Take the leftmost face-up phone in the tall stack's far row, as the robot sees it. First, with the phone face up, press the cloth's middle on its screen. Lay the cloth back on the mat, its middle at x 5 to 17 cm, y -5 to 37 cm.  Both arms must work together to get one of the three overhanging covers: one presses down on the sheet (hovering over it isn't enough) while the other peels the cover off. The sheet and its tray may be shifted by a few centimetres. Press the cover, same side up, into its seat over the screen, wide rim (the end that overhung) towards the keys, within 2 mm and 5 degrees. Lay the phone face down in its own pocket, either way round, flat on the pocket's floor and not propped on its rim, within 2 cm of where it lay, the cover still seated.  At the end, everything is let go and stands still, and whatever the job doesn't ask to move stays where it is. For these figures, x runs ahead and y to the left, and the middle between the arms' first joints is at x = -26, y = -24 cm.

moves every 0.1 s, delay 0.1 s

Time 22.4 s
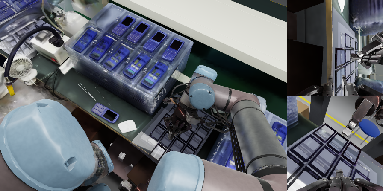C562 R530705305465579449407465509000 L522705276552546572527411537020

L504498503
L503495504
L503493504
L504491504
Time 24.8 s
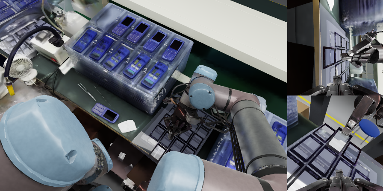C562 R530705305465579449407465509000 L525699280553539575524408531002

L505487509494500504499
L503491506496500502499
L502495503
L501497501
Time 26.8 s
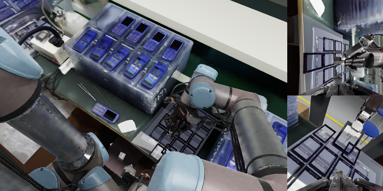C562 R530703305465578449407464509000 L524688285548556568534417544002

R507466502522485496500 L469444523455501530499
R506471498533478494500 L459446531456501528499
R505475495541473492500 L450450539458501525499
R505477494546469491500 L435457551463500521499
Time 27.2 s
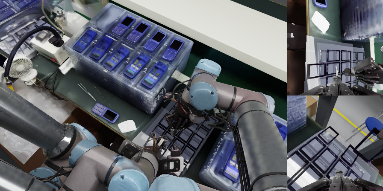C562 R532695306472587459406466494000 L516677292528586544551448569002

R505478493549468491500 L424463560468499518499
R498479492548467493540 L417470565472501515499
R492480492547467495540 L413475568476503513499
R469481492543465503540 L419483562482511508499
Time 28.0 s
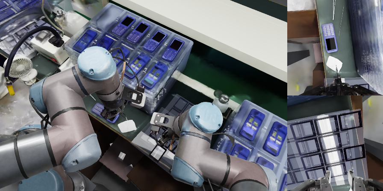C562 R522687303476596517428495430040 L480665319508600504569491572002

R406496519517475515540 L457513527505552480499
R409501532511483510540 L459515525507555478499
R412507541506490506531 L460516524508557476499
R422507544504495503519 L460517523508558475499
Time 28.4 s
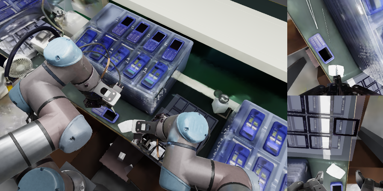C562 R500686307460588524446499416075 L470668326524597500589478540002

R431508542502497502507 L459517523509560474499
R446507534 L461524523508557470499
R460506526 L463530524506555466499
R474504517 L470540523503547462499
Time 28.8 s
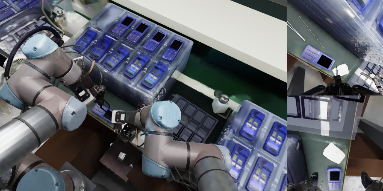C562 R483687316457587525450499414087 L462672330538592490592462500002

R485502510 L475550522499540458499
R492501506 L480553519496531459499
R497500503 L485552517494523461499
R499500502 L490543514494515469499
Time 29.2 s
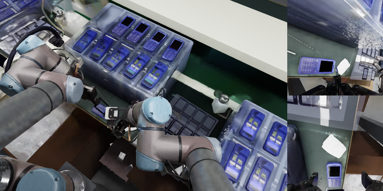C562 R478688319456587525450499414087 L456681334556579473573438472002

L493532510495509477499
L496520507497505486499
L498512504498502492499
L499506503499501496499
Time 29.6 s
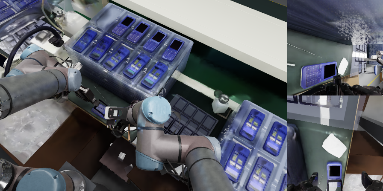C562 R478688320457587525450500414087 L454690337568564464555423469002

L500503502
hold
hold
hold
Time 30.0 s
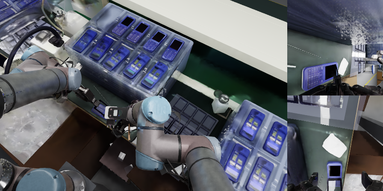C562 R478688320457587525450500414087 L454691337570562463553421469002

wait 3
L504503497499501499499
L508505494
L516510490497502497499
L522514486496503497499
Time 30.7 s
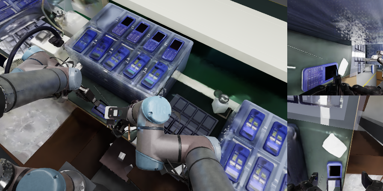C562 R478688320457587525450500414087 L455692337570561463553421469002

L521515486496502497499
L519515488496502497499
L514513491498501498499
L510512493
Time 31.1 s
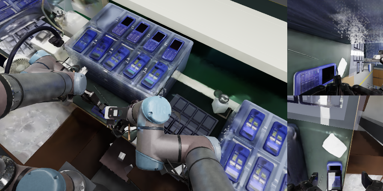C562 R478688320457587525450500414087 L459695334571558459550419471002

L506509496
L503506497
L502503498
L501502498
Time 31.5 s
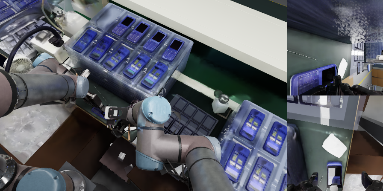C562 R478688320457587525450500414087 L461697333571557459549418471002

hold
hold
hold
hold
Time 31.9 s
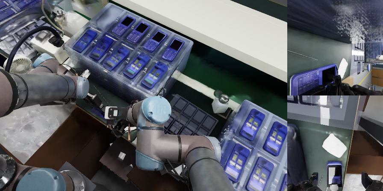C562 R478688320457587525450500414087 L461697333571557459549418471002

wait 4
R499500500500500500460 L500499500500500500540
R499500501500500500460 L500499500500500500540
R499500501500500500460 L500499500500500500540
L500499500500500500540
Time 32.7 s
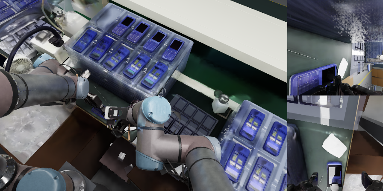C562 R478688320457587525450499414082 L461698333571557459549418471007

R499500501500500500460 L500499500500500500540
R500500500500500500460 L500499501500500500529
R500501500500500500460 L495494503500500500516
R500501500500500500460 L491490506500500500516
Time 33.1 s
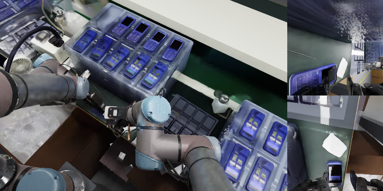C562 R477688320457587525450500414044 L461697333571557459549418471046

R500501500500500500460 L480477513500500501507
R500501500500500500471 L471466518
R498502502498500497486 L464447524503499506500
R495503504497500495492 L460432528506497511500
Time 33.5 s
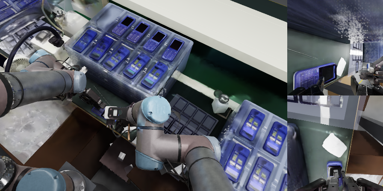C562 R477688320457587525450500414006 L458693335571557459550418471057

R487507510492500487500 L458417532509496516500
R480510516488501480500 L457406535510495521500
R473514522484501473500 L466402538505499522515
R467517526481500468500 L476401540499503523515
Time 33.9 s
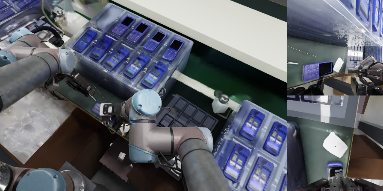C562 R475690322465591520450499414001 L448674343564568464559426468057

R468517526482500468500 L495406543487511523515
R469517524483500470500 L512410545477518522515
R476520518488500478500 L522421544470521520500
R482524513492500485500 L528429541467522518500
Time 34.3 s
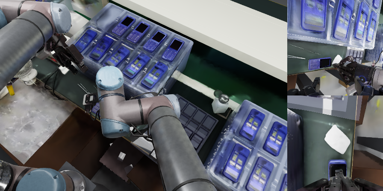C562 R468694328489599505449499414001 L445651354548575455570436468072

R488525508495500491500 L527442535470520515500
R492524504497500495500 L525452530473517512500
R496521502498500497500 L520465523480513509500
R498518501 L515475517485510507500
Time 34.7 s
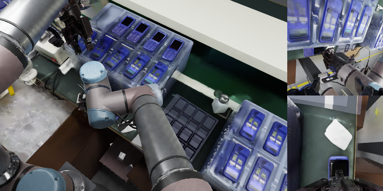C562 R464700331499600500449499414001 L452636363529565430574438472072

R499516501 L509485511490507504500
R499514501 L505492507494504503500
R499510500 L503497504497502501500
R500506500 L501499502
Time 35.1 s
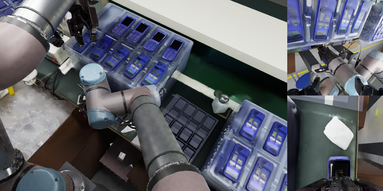C562 R464704331500600499449499414001 L455631366521559422574439474072

R500504499
R500502499
R500502499
R501502499
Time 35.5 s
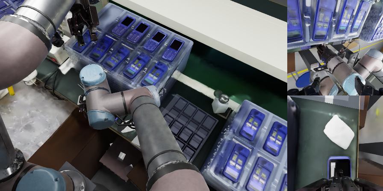C562 R463705331500600499449500414001 L455631366521559422574439474072

R501502499
R501502499
R501502498
R501502498
R500502498
R500501498
R500501498
R501501498
R501501498
R500496499
R500491499
R493486503500500500540
R487482507500500500540
R479483513501500500540
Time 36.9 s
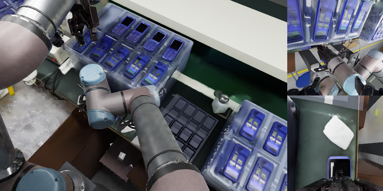C562 R463704331501600499449499414001 L455631366521559422574439474072

R474487516501500500540
R473498516500500500540
R473507516500500500540
R479514512500500500531
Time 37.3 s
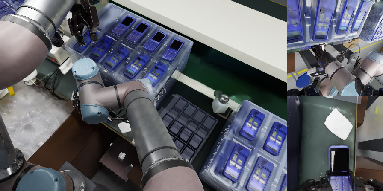C562 R458701335500600500449500414040 L455631366521559422574439474072

R485520509500500500529
R491521505500500500523
R495520503500500500511
R498515501
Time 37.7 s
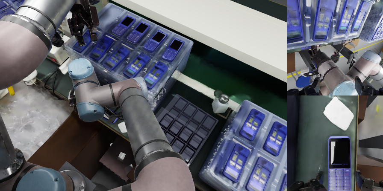C562 R453705337500600500449500414069 L455631366521559422574439474072

R499509501
R500505500
R500503499
R500502499500500500460
